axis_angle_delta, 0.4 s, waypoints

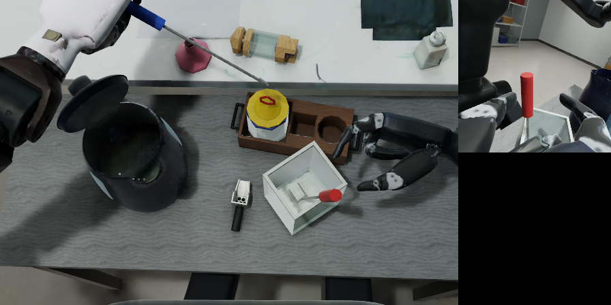R 359 -98 133, -63 77 -10, 73 63 27, 45, tips -1 95 168, -4 159 182, -10 98 117, -31 99 119, -48 100 120. L 547 192 227, 49 -6 -87, 71 -55 44, 15, tips -7 115 157, -7 157 166, 8 110 110, 33 113 109, 41 115 111. Camera 148 -3 849, 31 9 -95, 5 -100 -8

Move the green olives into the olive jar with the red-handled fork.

right position: 0.0 0.0 0.0; gripper: 5.0; thumb: 0.0 0.0 0.0; index: 0.0 -0.1 0.0
left position: 3.3 9.0 -6.9; rotation: -0.59 0.52 0.62 29.4; gripper: 0.0; thumb: 0.0 0.0 0.0; index: 0.0 -0.1 0.0; middle: 0.0 0.0 0.0
